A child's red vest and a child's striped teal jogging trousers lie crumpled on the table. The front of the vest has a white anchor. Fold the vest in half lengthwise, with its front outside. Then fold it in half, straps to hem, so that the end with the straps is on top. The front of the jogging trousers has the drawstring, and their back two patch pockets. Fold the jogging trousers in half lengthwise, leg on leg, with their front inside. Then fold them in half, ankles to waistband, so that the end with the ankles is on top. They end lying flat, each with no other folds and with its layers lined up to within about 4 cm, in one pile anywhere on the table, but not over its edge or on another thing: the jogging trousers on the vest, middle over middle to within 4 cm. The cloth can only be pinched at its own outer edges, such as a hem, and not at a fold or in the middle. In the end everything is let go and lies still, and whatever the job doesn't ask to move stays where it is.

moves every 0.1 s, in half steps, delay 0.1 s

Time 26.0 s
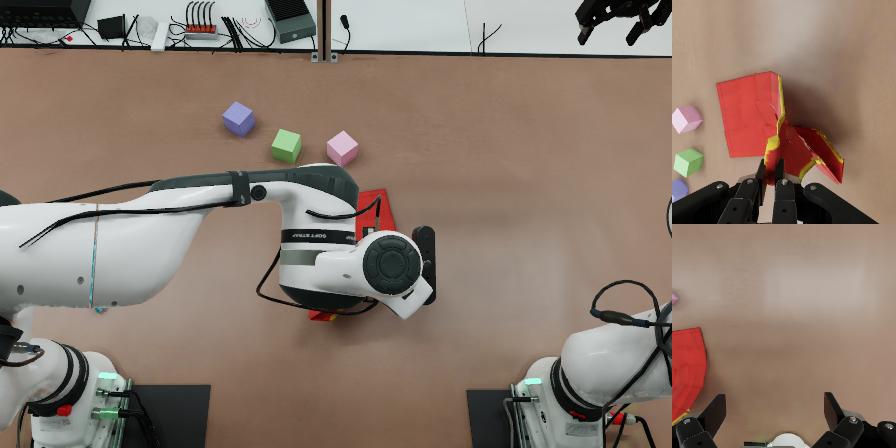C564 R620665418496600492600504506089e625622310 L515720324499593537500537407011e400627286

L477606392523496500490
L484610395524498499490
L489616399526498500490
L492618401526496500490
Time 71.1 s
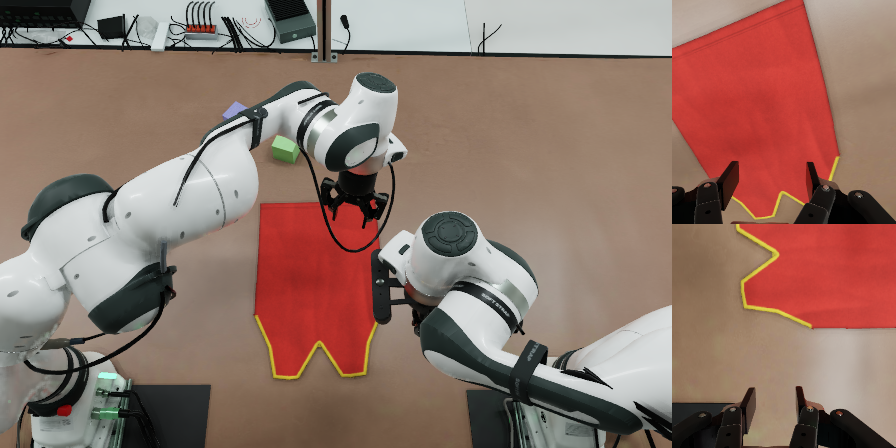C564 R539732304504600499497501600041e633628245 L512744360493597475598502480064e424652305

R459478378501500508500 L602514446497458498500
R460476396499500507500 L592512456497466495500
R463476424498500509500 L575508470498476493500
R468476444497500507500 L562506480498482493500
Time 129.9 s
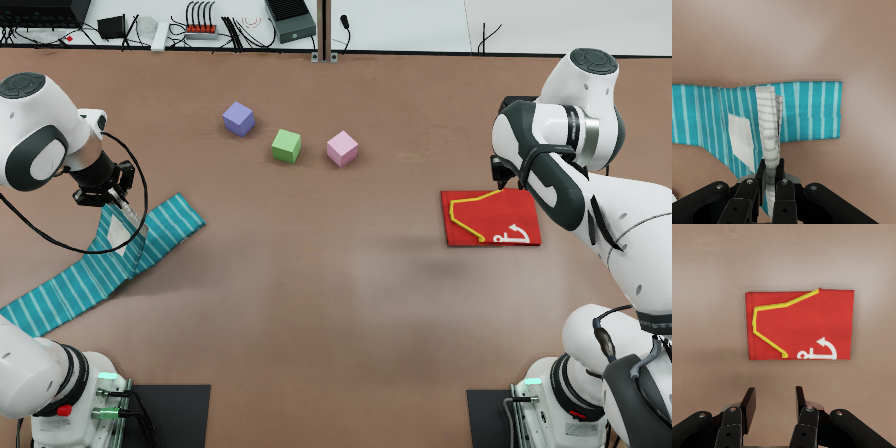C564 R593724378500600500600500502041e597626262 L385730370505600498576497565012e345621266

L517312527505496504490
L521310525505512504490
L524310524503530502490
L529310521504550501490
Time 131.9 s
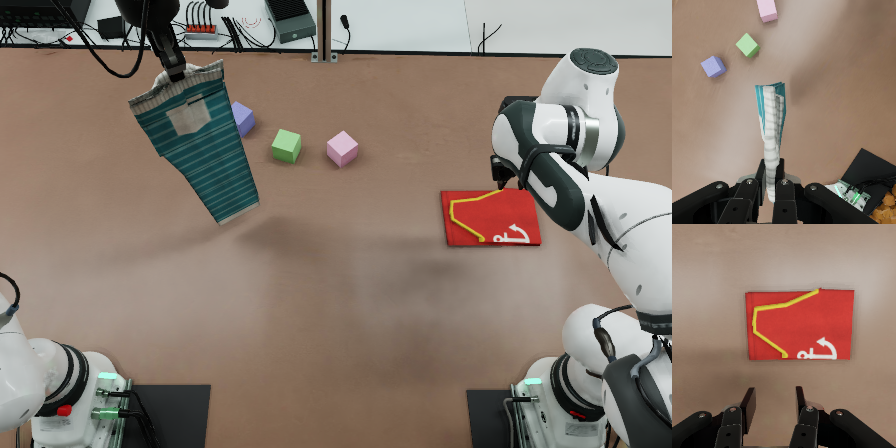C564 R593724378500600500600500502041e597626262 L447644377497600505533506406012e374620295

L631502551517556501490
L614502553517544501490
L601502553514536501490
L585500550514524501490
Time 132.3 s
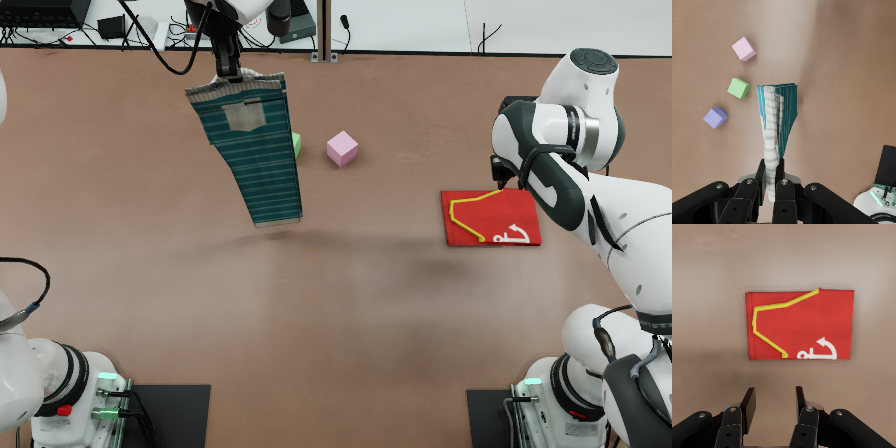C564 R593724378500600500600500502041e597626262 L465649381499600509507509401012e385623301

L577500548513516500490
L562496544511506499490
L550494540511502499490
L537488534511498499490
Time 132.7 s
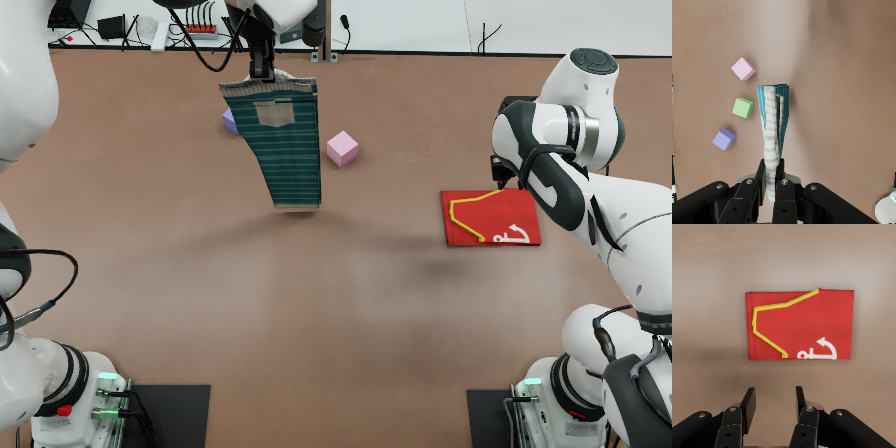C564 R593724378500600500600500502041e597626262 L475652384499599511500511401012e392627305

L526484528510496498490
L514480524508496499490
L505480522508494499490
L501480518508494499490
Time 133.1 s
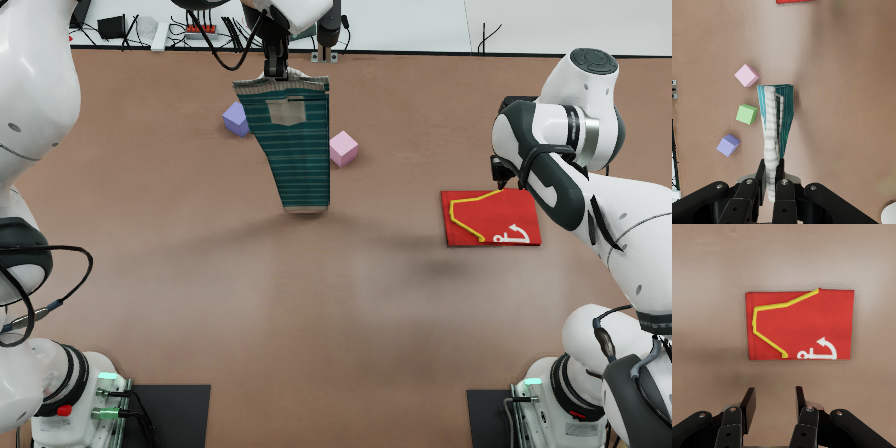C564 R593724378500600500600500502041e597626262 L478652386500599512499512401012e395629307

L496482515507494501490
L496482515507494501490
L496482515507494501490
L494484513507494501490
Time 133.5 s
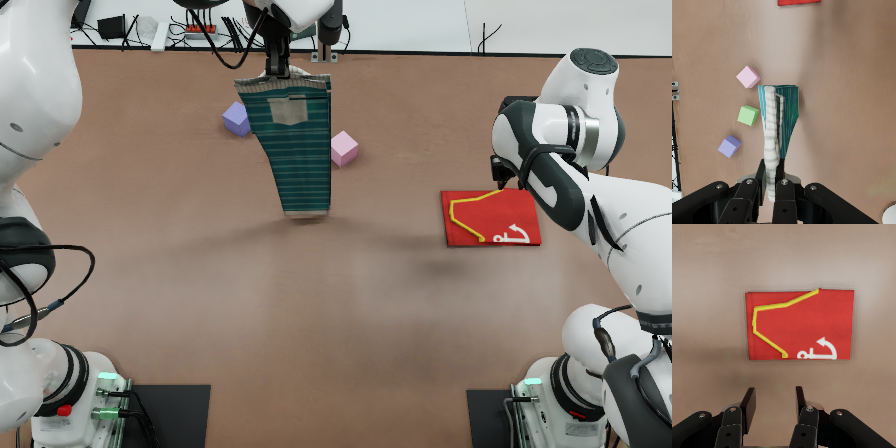C564 R593724378500600500600500502041e597626262 L478650386501599513500513401012e395629307

L493490512506494502490
L493496512503494502490
L494500508
L498502506
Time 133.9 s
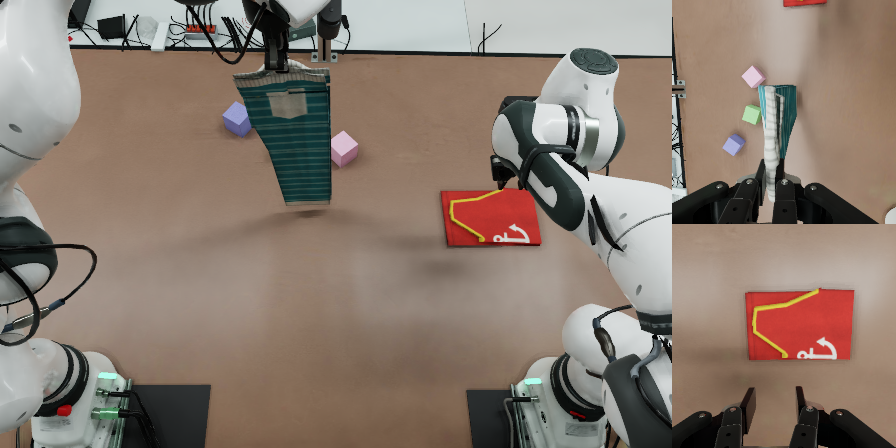C564 R593724378500600500600500502041e597626262 L477649387500599515501515401012e396629307

hold
hold
hold
hold
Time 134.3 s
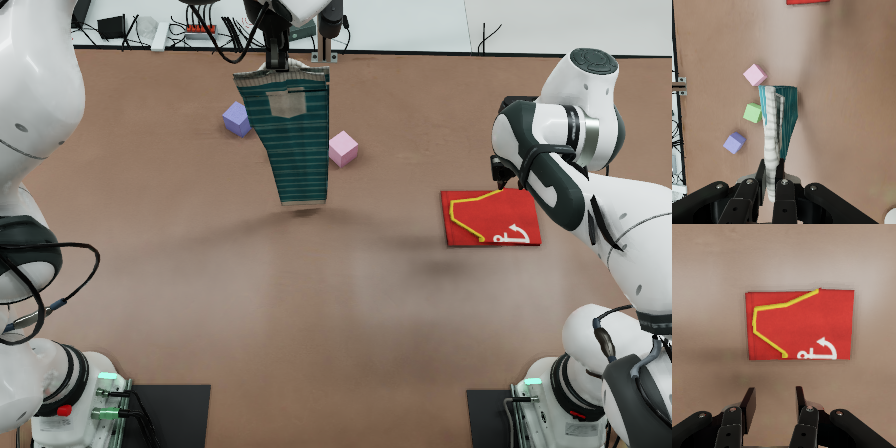C564 R593724378500600500600500502041e597626262 L478650388500599515502515401012e396630308

hold
hold
hold
hold
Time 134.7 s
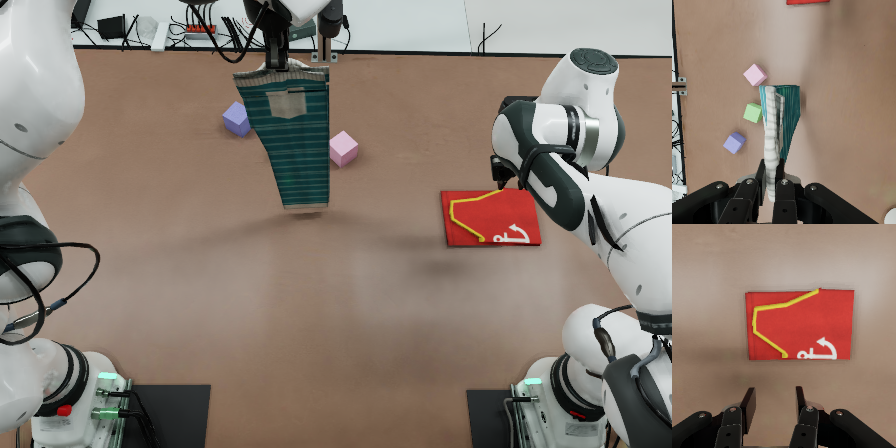C564 R593724378500600500600500502041e597626262 L477649388500599515502515401012e396630308

hold
hold
hold
hold
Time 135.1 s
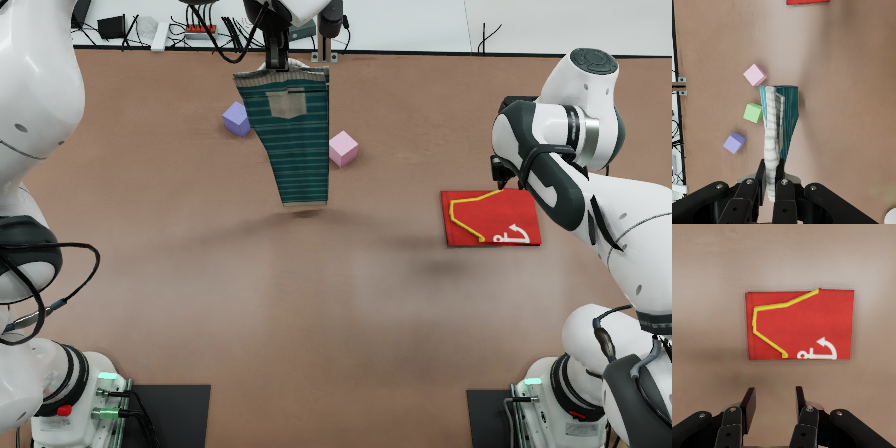C564 R593724378500600500600500502041e597626262 L478649388500599515502515401012e396630308

hold
hold
hold
hold
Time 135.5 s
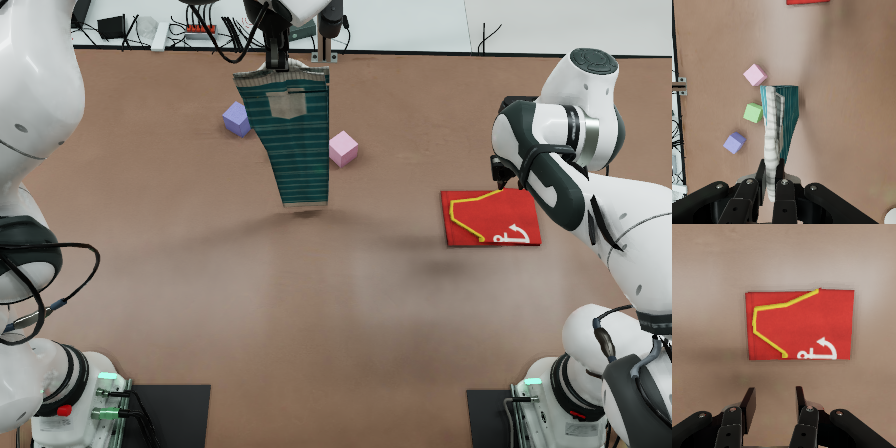C564 R593724378500600500600500502041e597626262 L478649388500599515502515401012e396630308

hold
hold
hold
hold
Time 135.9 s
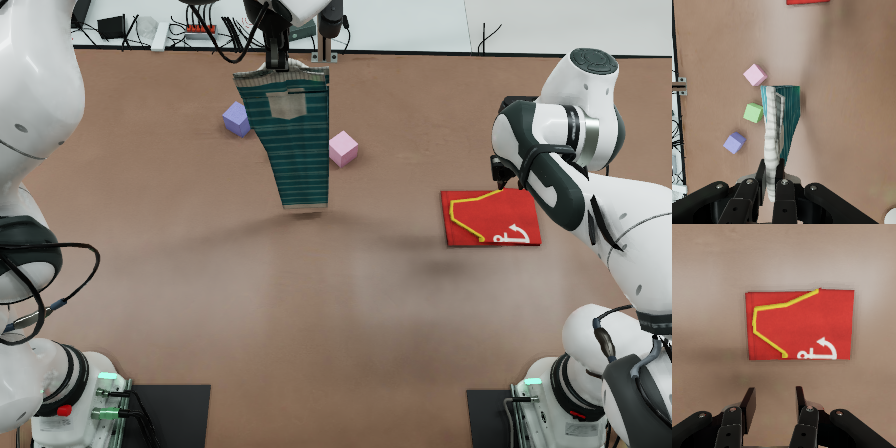C564 R593724378500600500600500502041e597626262 L478649388500599515502515401012e396630308

hold
hold
hold
hold
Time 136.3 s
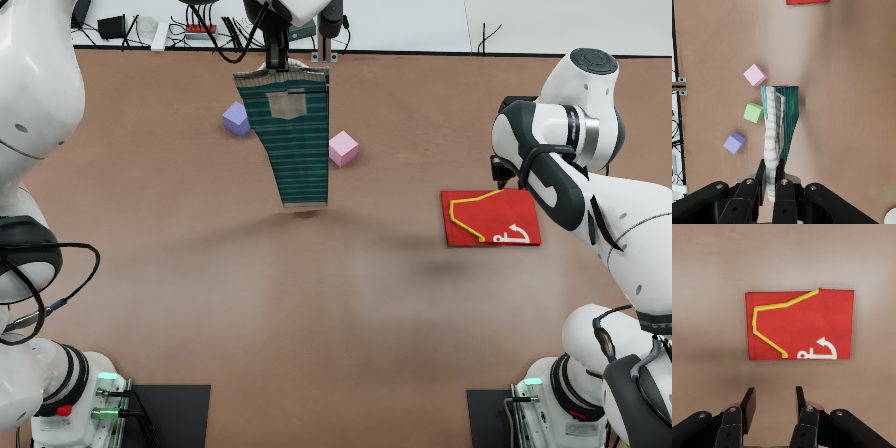C564 R593724378500600500600500502041e597626262 L478649388500599515502515401012e396630308

hold
hold
hold
hold
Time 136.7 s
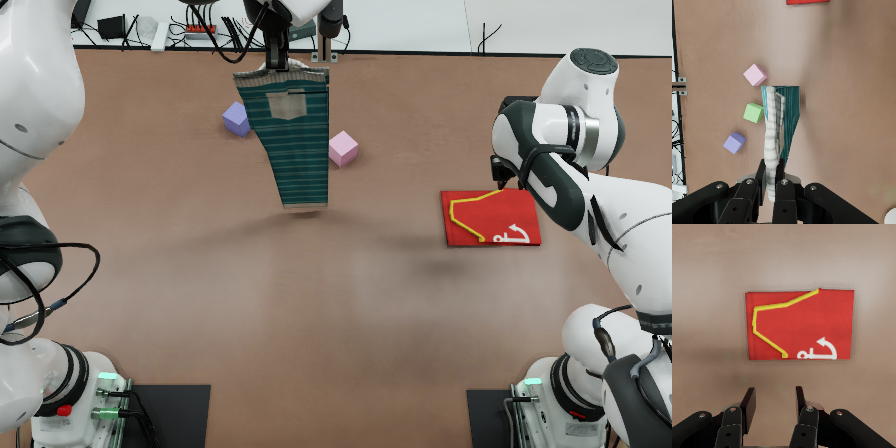C564 R593724378500600500600500502041e597626262 L478649388500599515502515401012e396630308

hold
hold
hold
hold
hold
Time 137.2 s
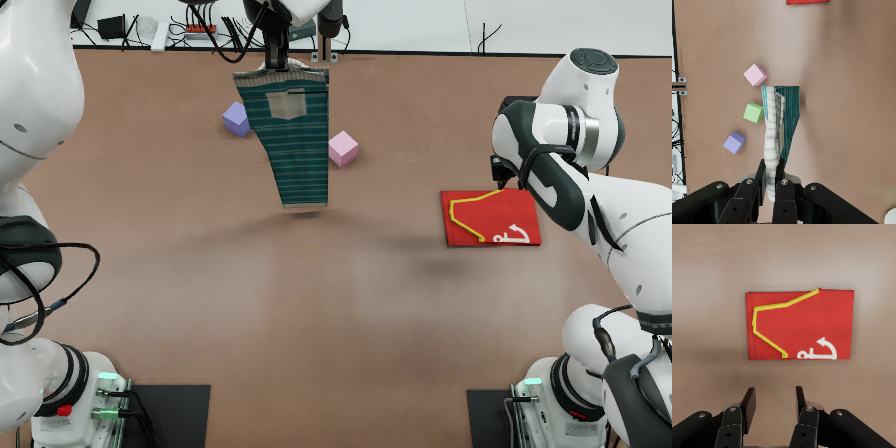C564 R593724378500600500600500502041e597626262 L477650388500599515502515401012e396630308

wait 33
L500502497
L501502496
L500506487
L499508482
L500512472
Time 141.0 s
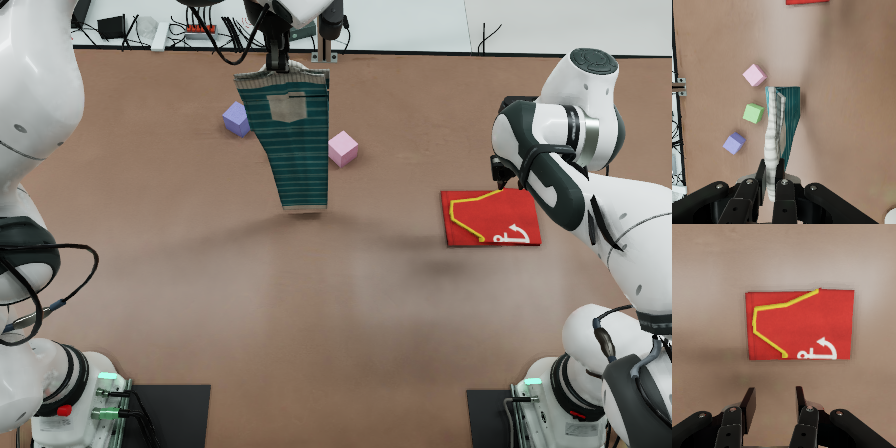C564 R593724378500600500600500502041e597626262 L478650387500599515501515401012e395629307

L498516465
L496520453
L496524448
L495530439
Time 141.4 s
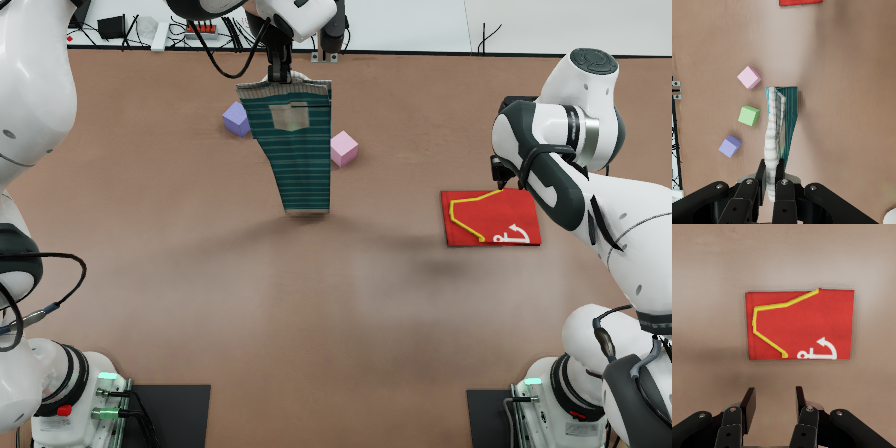C564 R593724378500600500600500502041e597626262 L479653382500599514500514401012e392626303

L494534434
L491538431
L489540430504496501490
L488542432506496502490
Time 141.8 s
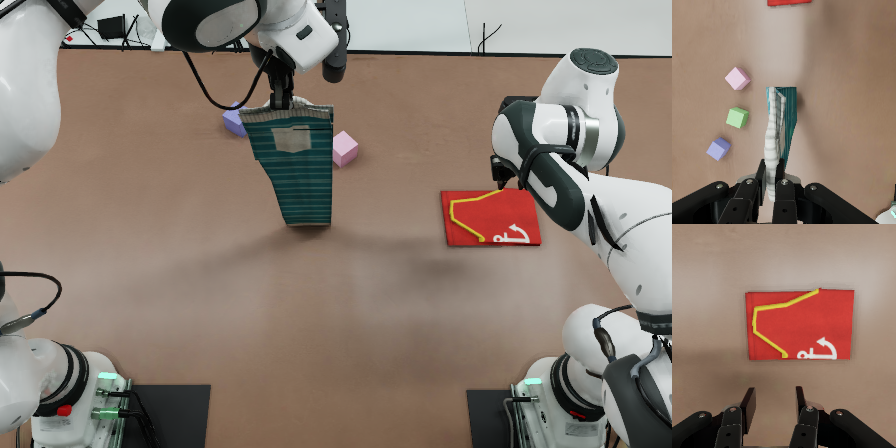C564 R593724378500600500600500502041e597626262 L480660372501599513500513401012e385622297

L488542434506496502490
R492500501500504500500 L489552427504496501490
R482502501500508500500 L491560418
R452506502500520500500 L491578403502496501490
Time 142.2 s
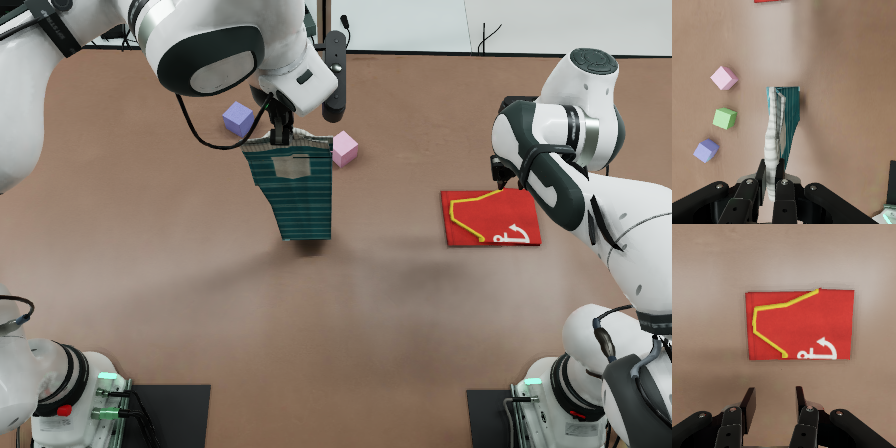C564 R593724378500600500600500502041e597626262 L480667362501599513500513401012e379620292

R425510504500530500500 L491594390
R400510510501540498500 L491606380502496501490
R385510516503546500500 L491610377500496500490
R370510522503552500500 L489612379
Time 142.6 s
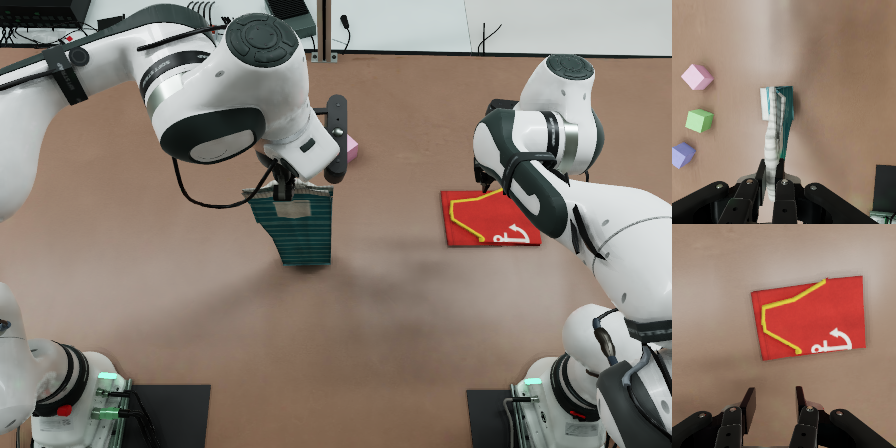C564 R581727377501600500599499484041e594627262 L480683345499599512499512401012e372618286

R363512524502556501500 L490612382498494499490
R354512526500560503500 L493612384497494498490
R345512527499564504500e482492570 L496612384495494496490
R337512528499566507525e482494577 L498612383495494496490
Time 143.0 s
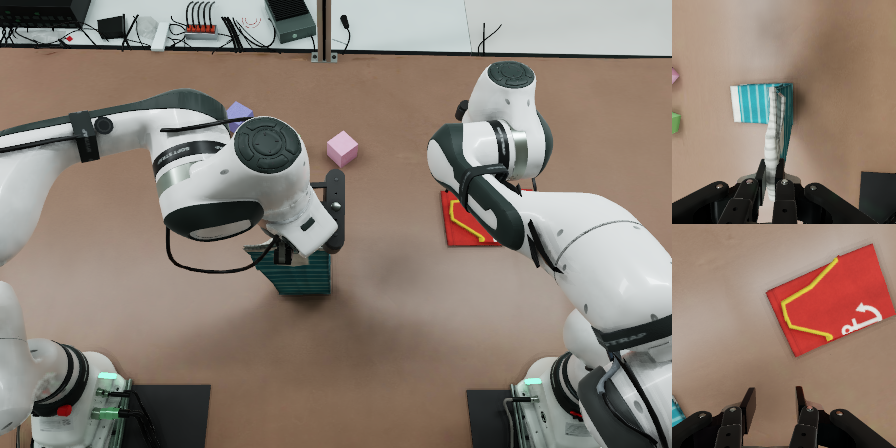C564 R561730377503600501590497456041e589629266 L479702328498599511499511401012e368618282

R329512527499568507524 L500610382494494495490
R326516522498568509523 L501610380493494497490
R326518519499568507510 L503608382493494497490
R329526512501568506500 L504608383494494498490
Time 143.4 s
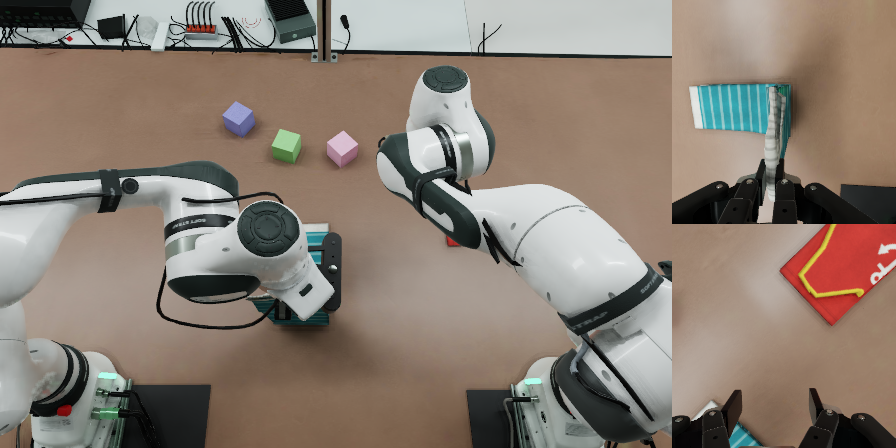C564 R536735378502600500569498428065e583631274 L479722310499600509499509400012e367618280

R333534507502568504500 L508610384494494498490
R345544502503566500500 L515614382491494498490
R356556500505564494500 L519618380491492498490
R368570499505558491500 L522620379490492500490
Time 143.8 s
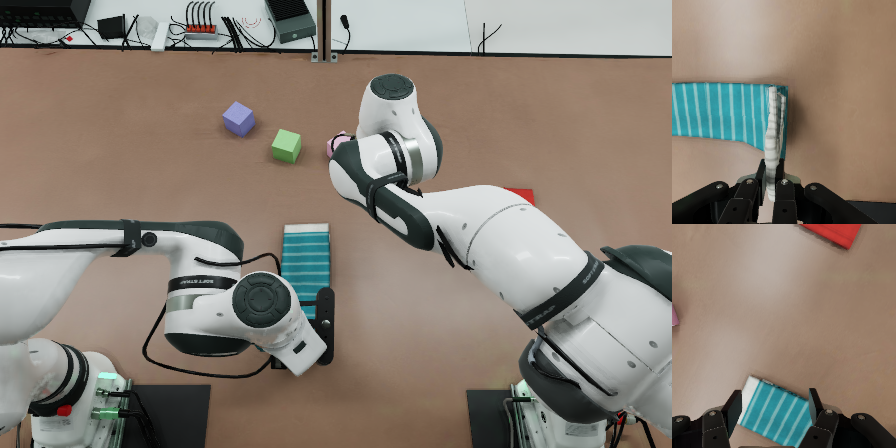C564 R511741375496600497541499409065e573638278 L477739293500600508499508400012e371618279

R373578498506556489500 L522622379492492501490
R383582502506550489500 L523622378492494501490
R391582505505546491500 L525624379492494501490
R406578509505536494500 L524624383493496502490
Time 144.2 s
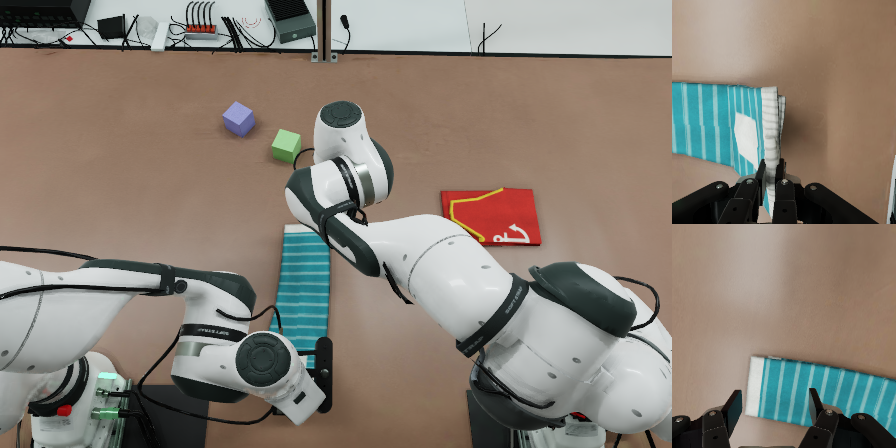C564 R495754371499600498515498401065e562650278 L477757275501600504500504400012e382620280

R417574511504528495500 L526622385493496502490
R434560512502518497500 L527608396494496501490
R446546513503510500500 L531592404494496501490
R458526515 L535564428496494502490
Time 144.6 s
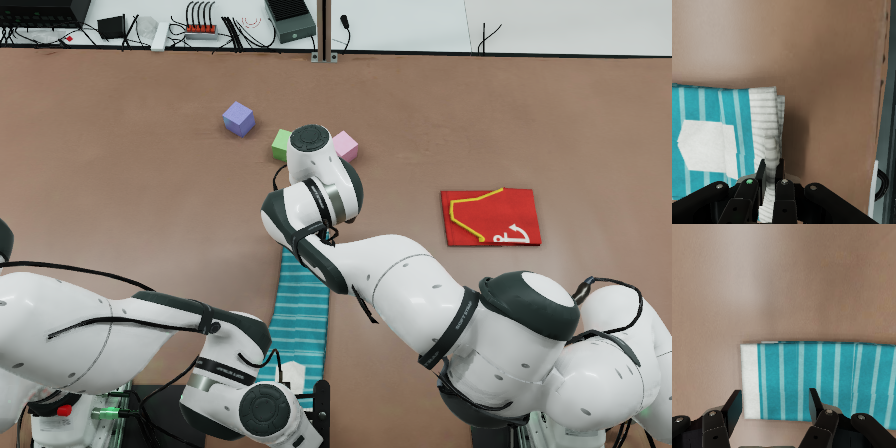C564 R486767370501600499504499400065e555660279 L476775260500600501499501400012e395625281

R465510515 L537542448497494500490
R470496515 L538522472
R472490513 L535508485
R474488513 L533502493
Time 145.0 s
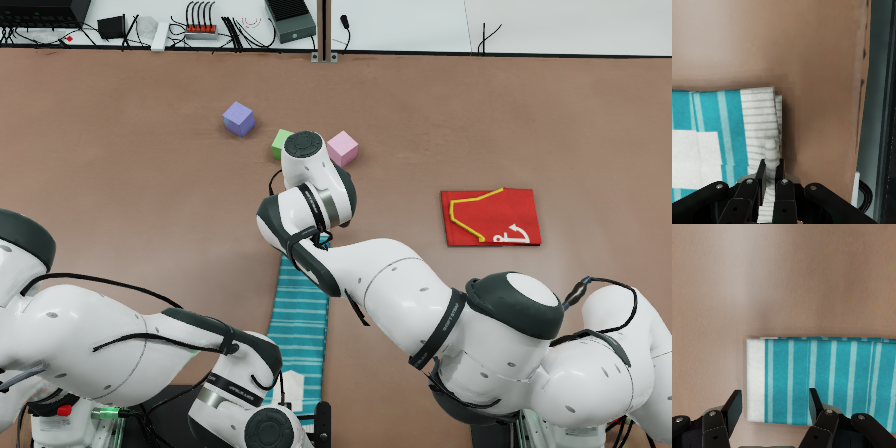C564 R485769370501600499503499400065e553663280 L477780254499600500500500400012e402628281

R476488511 L532500495
R476490511 L529500495
R476490511 L528500494
R480492509 L525502494
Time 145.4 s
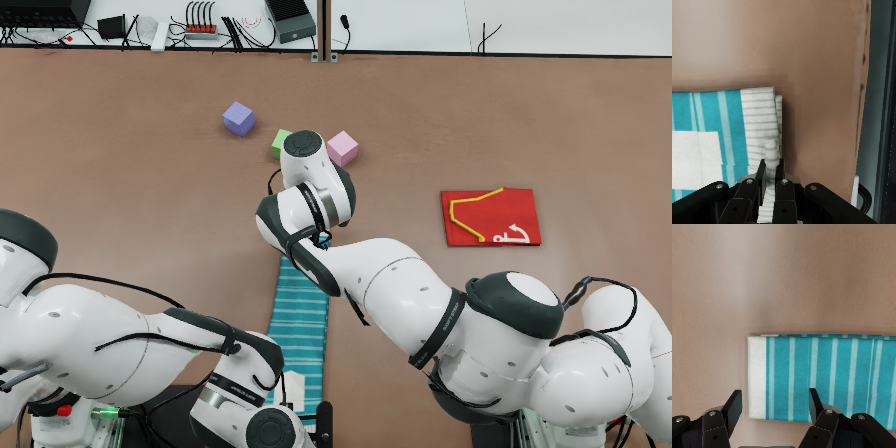C564 R484769371500600499503499400065e553664280 L479779254500600500501500400012e403628281

R488496508 L517504495
R496500505 L507506498
L500504500
hold
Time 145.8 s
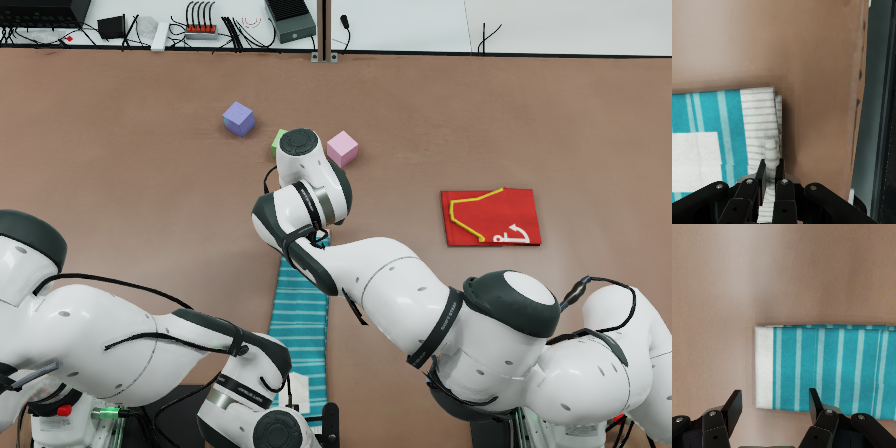C564 R482768372500600500502500400065e552664280 L481781253500600500502500400012e405629282

L496498502
R501496498 L496496502
R501496498 L499496502
R500496500 L499496502
R502496501 L499496502
R503496500 L499496502
L499496502
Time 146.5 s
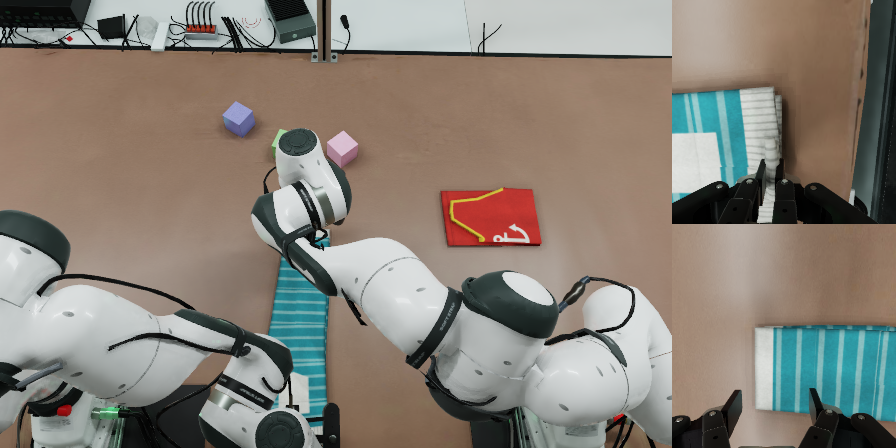C564 R482768372500600500502500400065e552665281 L481781253500600500502500400012e405630282

L499496502
L499496502
L499496502
L499496502
L499496502
L499496502
L499496502
L497498500
hold
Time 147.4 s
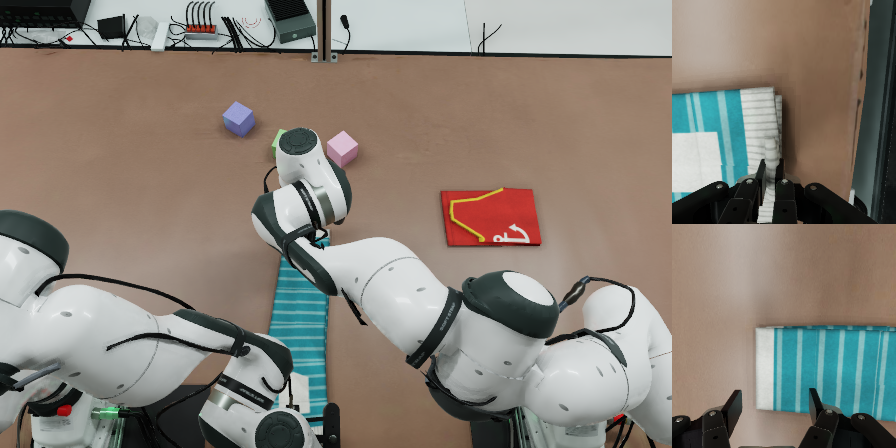C564 R482768372500600500502500400065e552665280 L481780253500600500502500400012e405629282

hold
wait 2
L496500502500500500528
L496500502500500500528
L499500502500500500528
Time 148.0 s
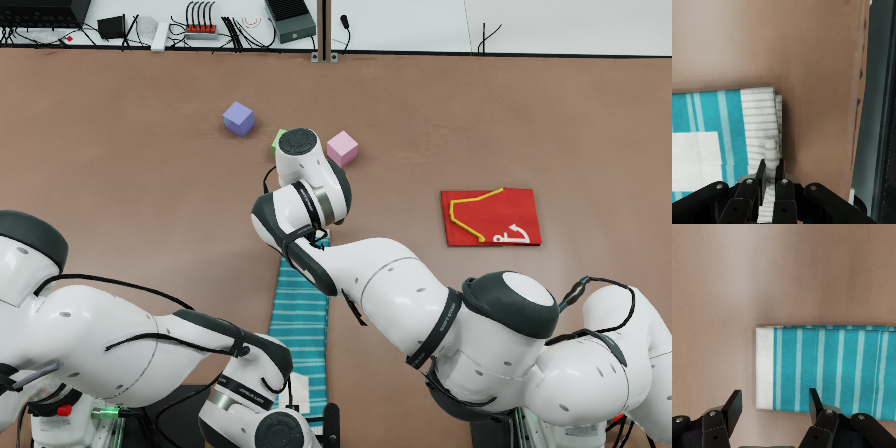C564 R482768372500600500502500400065e552665280 L481780253500600500502500400026e405629281

L499500502500500500519
L500500500500500500507
hold
hold
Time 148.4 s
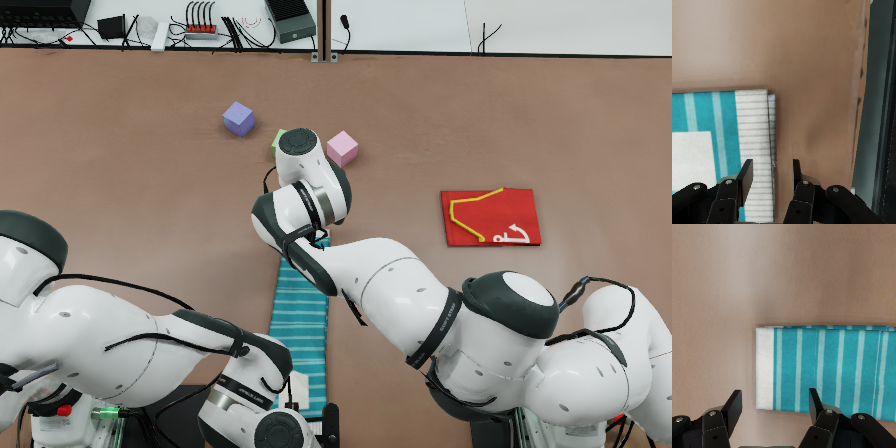C564 R482768372500600500502500400065e552665280 L481780253500600500502500400039e405629281

hold
hold
hold
hold
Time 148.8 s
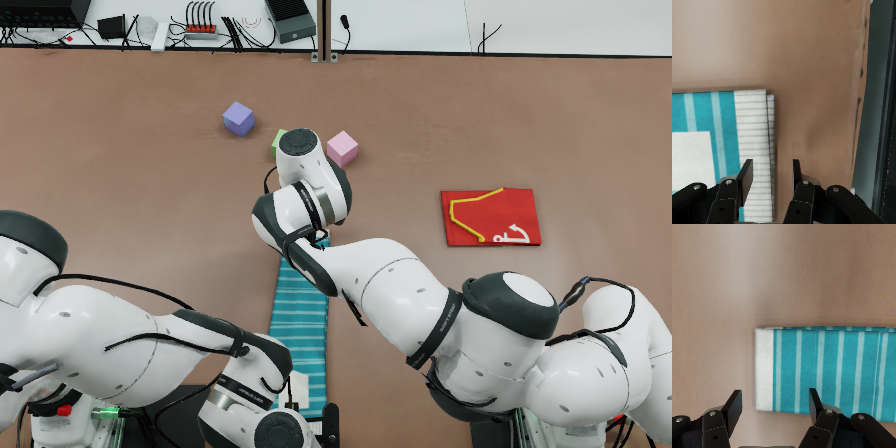C564 R482768372500600500502500400065e552665280 L481780253500600500502500400039e404629281

hold
R496506502 L500486500
R493512505 L500474500
R487528513 L498440503
R481546521 L495410503
R479566527 L487386507
R474580533 L480374515
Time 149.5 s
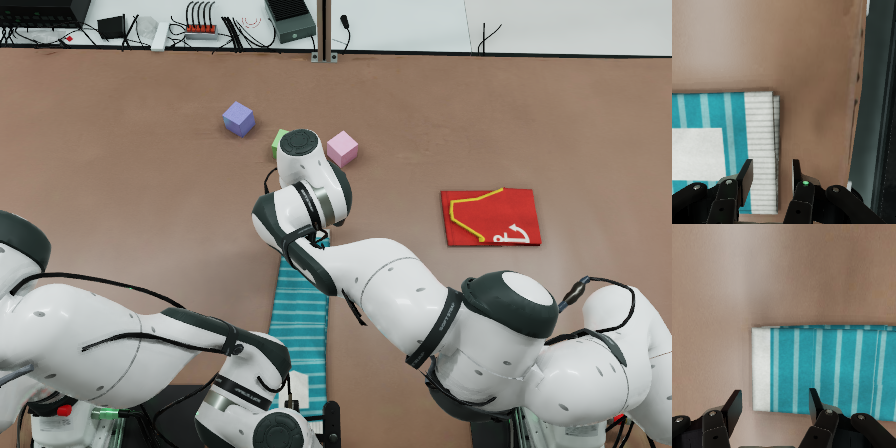C564 R482771371500600498501498400065e552666281 L481771254500600502503502400039e397626280

R475582534 L473384524
R475580531504496498500 L468398531
R476568527504496498500 L468422528494504501500
R477558522506496499500 L471440523494504501500
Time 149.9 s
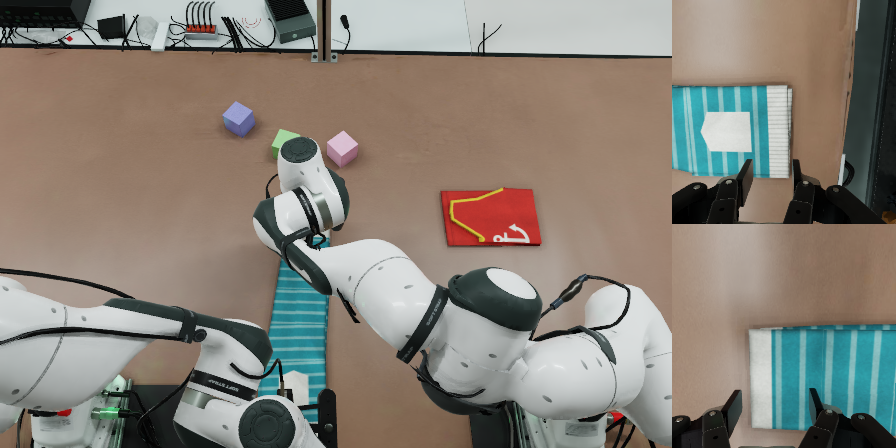C564 R482781373501600498500498400065e549671283 L478752259501600503504503400039e381620277

R477542522506496499500 L479462514493504502500
R478534521504496501500 L485476506493504502500
R479524519 L493490499493504502500
R479520519 L498498493493504502500
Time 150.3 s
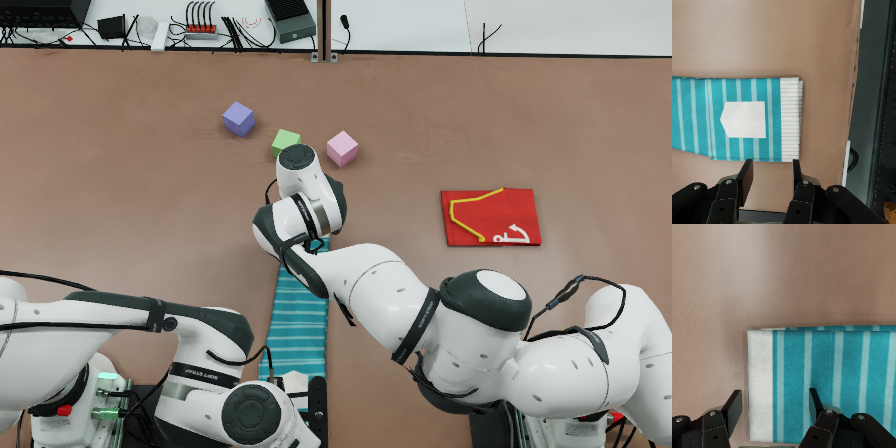C564 R481784373501600499501499400065e549673284 L475748262501600504504504400039e375619276

R479518519 L501500493493504502500
R479518519 L502500491493504502500
R481518518502496501460 L502500491493504502500
R481518518502496501460 L502500491493504502500
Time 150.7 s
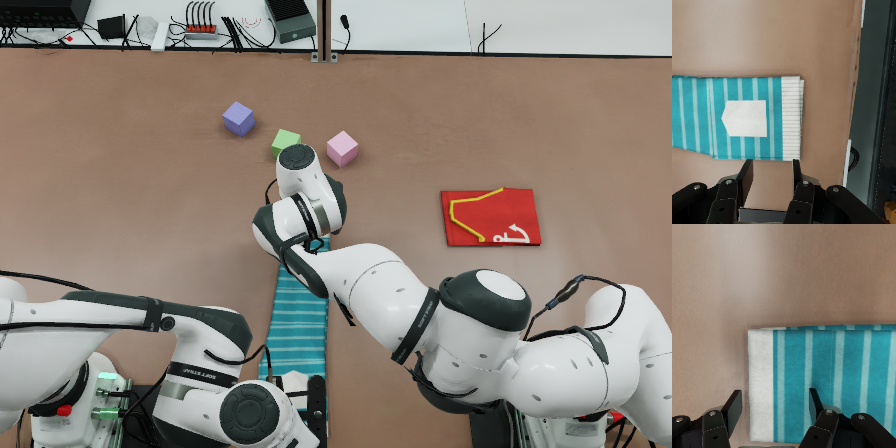C564 R481784373501600499501499400063e548674284 L475748262501600503504503400039e374619276

R483518517503496500460 L503500493493504502500
R489514514503498500460 L502500494494504501500
R492510507503498500468 L504500495
R500512500501498498478 L502500497
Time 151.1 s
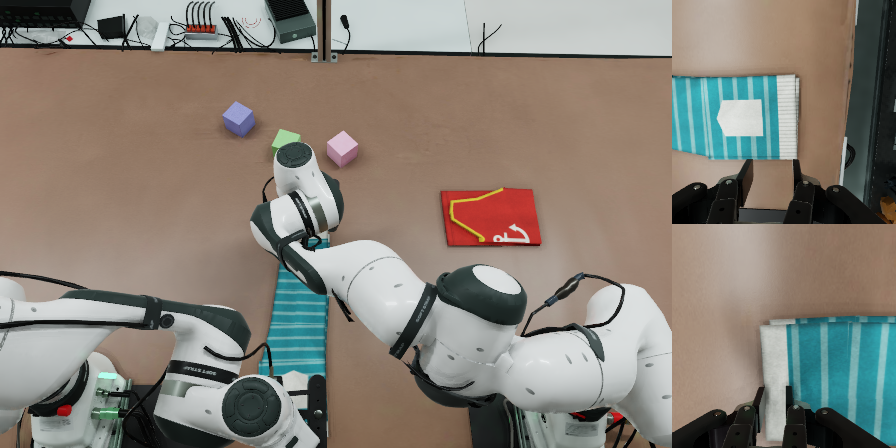C564 R478785375500600500502500400012e548675286 L475748261500600500502500400039e375619276

R501512498501500498489 L504500498
R504510498501500498489 L504498498
R507510498500500497489 L504498498
R507510498 L504500498
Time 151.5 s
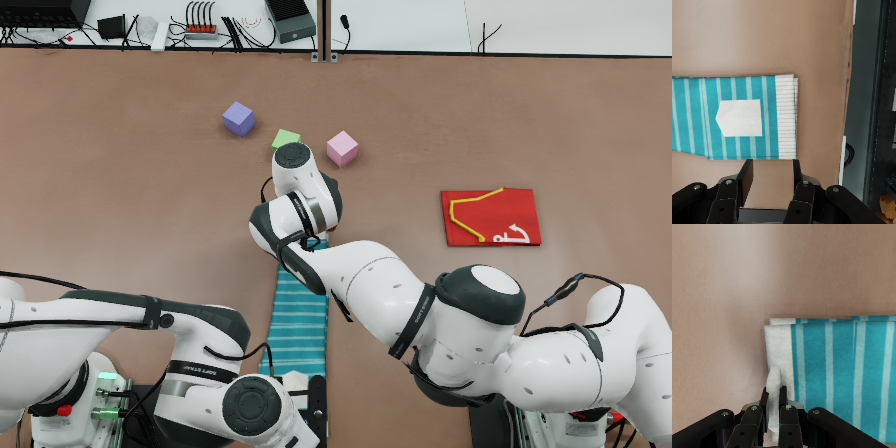C564 R478785376500600500503500400012e548676286 L475748261500600500501500400039e375619276

R507510498
R507510498
R508510496
R510510498
R510510498
R510510498
R510510498
R510510498
R508510496
R508510496
R508510496
R512500492
R516488487
R527454470 L500500503
R536420455 L499496504
R551376433 L490484522
R564342413 L482470539
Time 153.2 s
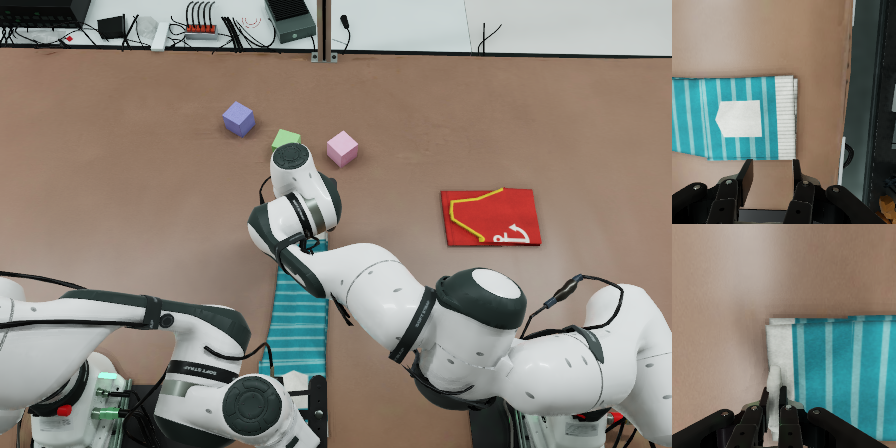C564 R478777373500600503504503400012e550671281 L475748261500600499501499400039e374618276

R576324399494502498490 L470454560
R585324394491504498490 L457438576
R595332394490506497490 L444428589
R600342398490506497490e604376422 L435424594
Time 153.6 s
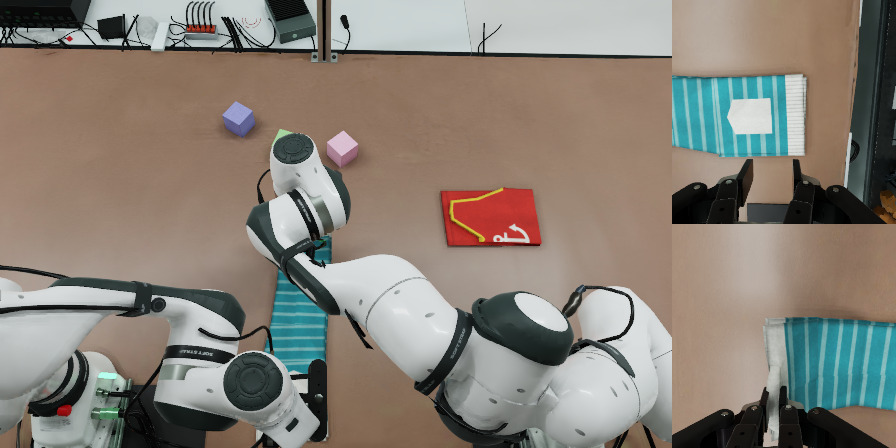C564 R482750362498600504505505400012e558657269 L473741271499600499501499400039e367618275

R602350408488506496490e606388431 L426426599
R604356414489504494490 L422428604
R607360427491490493490 L418432609
R610362437491478493490 L416434612502498497500
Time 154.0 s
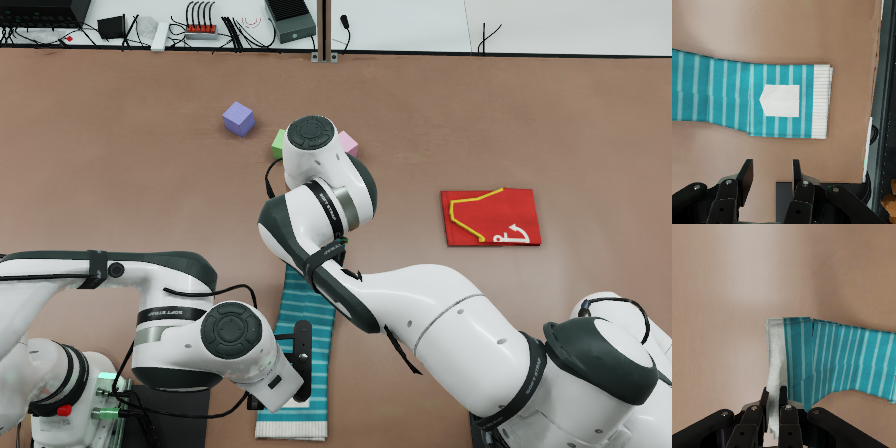C564 R489728354498600505507505400012e569646260 L466732284499600499501499400039e357618273

R612366449489462494490 L412440616502498488500
R616370457488450493490 L409444620503498484500
R619376470488440493490 L403450625503498477500
R618380477486434492490 L399456626504498473500
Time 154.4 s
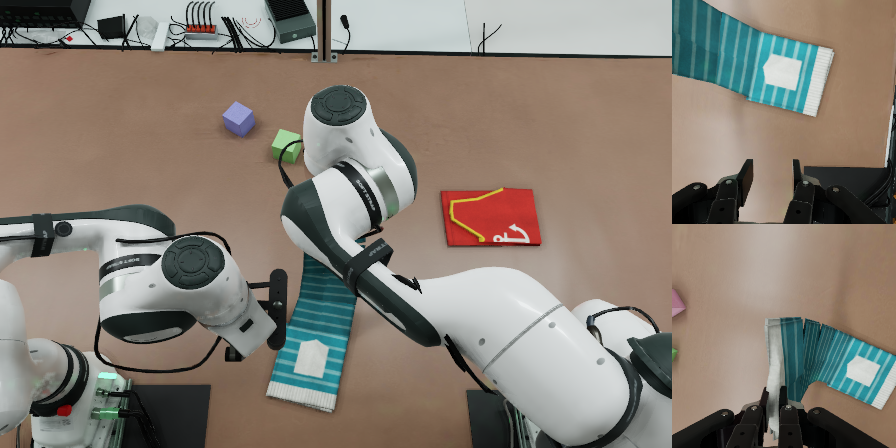C564 R501699348497600507535507406012e584636255 L456723304507600498502498400039e342622270

R618384484486428492490 L398464628505500468500
R616386490486424489490 L401472631506500467500
R612384495488422490490 L403482630508500465500
R607382498488420490490 L408488631509500463500
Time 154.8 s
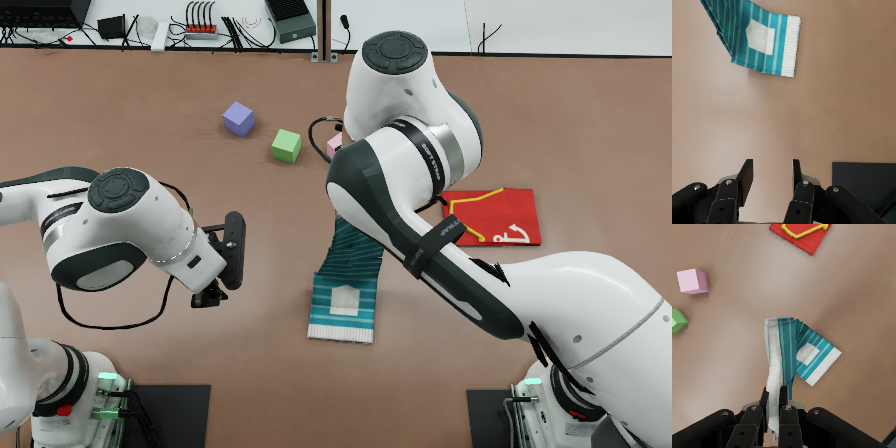C564 R513679347497600506565507424012e594630256 L446718322522598498503497400039e330626266

R605382507489422488490 L416494630507500462500
R603384516489422488490 L423498628507500462500
R598390540487424487490 L434500624507500462500
R592396564486428489490 L441502622507500462500
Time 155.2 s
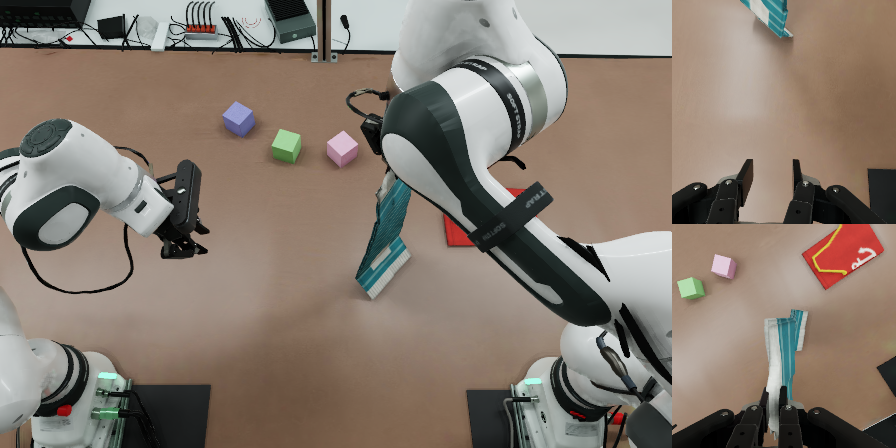C564 R525656347497600508590506457012e602625261 L435716344542591499503498400039e322631264

R576420604483434489490 L453504616506502464500
R559440637482438491490 L463506614503502464500
R544476666481448492490 L479508606500502464500
R532502681478456495490 L495508606499502466500
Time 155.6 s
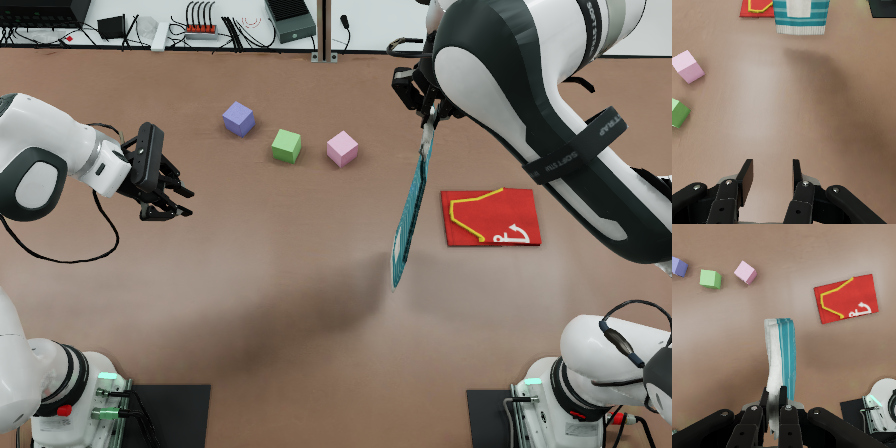C564 R534640361500600510599501489012e607622278 L426716363559581503504501400039e317633270

R546520670478470498490 L504510598497502472500
R559530650478482502490e536526685 L509512592498504478500
R581538611482492501490 L512512578499504482500
R594542575487496494490 L513510567500502484500
